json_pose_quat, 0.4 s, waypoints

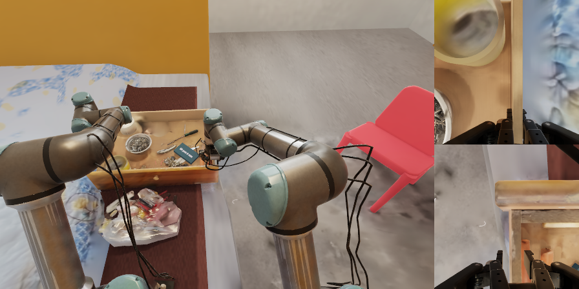R 583 102 438, 0 0 -100, -11 99 0, 34. L 657 649 444, 0 0 -100, -11 99 0, 12. Camera -52 65 1327, 65 2 -76, 4 -100 1
{"right": {"position": [0.583, 0.102, 0.438], "rotation": [0.001, -0.056, 0.998, 0.000], "gripper": 0.034}, "left": {"position": [0.657, 0.649, 0.444], "rotation": [0.002, 0.055, -0.998, 0.001], "gripper": 0.012}}

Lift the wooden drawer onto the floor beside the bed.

{"right": {"rotation": [0.001, -0.058, 0.998, 0.000], "gripper": 0.000}, "left": {"rotation": [0.001, 0.056, -0.998, 0.000], "gripper": 0.000}}
